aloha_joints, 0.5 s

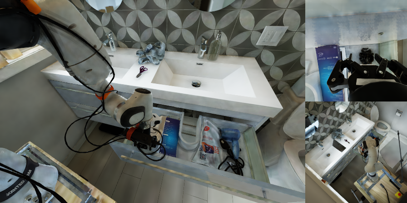R joints -27 38 -7 -131 -16 153 -24, 341 -281 -206, -31 -5 -95, -11 99 -2, 87. Camera 122 -491 451, 61 35 -71, 45 -89 -5
[-0.479, 0.659, -0.124, -2.279, -0.273, 2.674, -0.422, 0.98]

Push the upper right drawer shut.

[-0.499, 0.477, -0.096, -2.331, -0.251, 2.572, -0.467, 0.98]
